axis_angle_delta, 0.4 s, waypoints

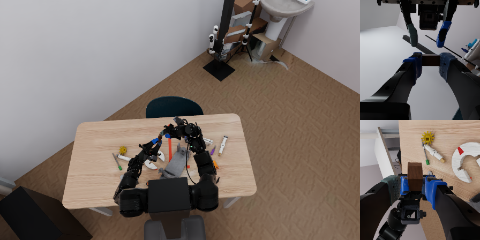R 369 15 282, 15 81 -57, -2 -57 -82, 32. L 345 53 253, 51 -71 48, -4 -57 -82, 22. Camera -162 -38 1334, 50 -3 -86, -8 -100 -1

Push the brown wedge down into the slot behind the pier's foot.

right position: -6.7 -12.0 -2.9; rotation: -0.71 -0.67 0.24 25.1; gripper: 3.2
left position: -4.4 -0.5 -2.1; rotation: 0.19 0.97 0.13 26.3; gripper: 0.0
